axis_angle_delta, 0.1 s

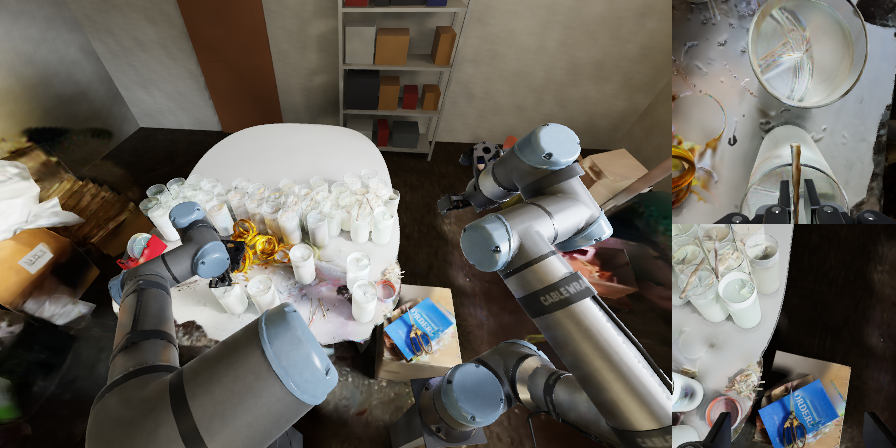R 376 -328 419, 45 1 -89, 2 -100 0, 88. L 367 353 172, 0 0 -100, -100 6 0, 13. Camera -109 21 925, 68 -3 -73, -7 -100 -2

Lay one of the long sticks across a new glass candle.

left position: 0.0 0.0 0.6; gripper: 1.7
